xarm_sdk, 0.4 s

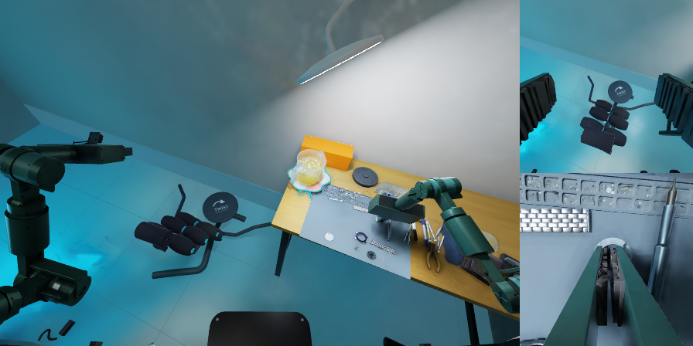R 497 -484 18, 21 -6 -98, -31 -95 0, 4. L 552 448 340, 74 -2 -67, -3 -100 0, 80. Base. Camera 59 1 830, 64 0 -77, 0 -100 0
right.set_servo_cartesian([496.8, -484.1, 18.5, -179.7, -12.8, -18.3])
right.set_gripper_position(41)
left.set_servo_cartesian([551.5, 448.4, 340.3, -179.6, -47.8, -1.8])
left.set_gripper_position(850)
base.move(0.0, 0.0, 0.0)

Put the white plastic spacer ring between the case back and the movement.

right.set_servo_cartesian([497.6, -484.1, 19.2, -179.7, -12.8, -18.3])
right.set_gripper_position(408)
left.set_servo_cartesian([551.7, 448.1, 340.2, -179.7, -47.8, -1.8])
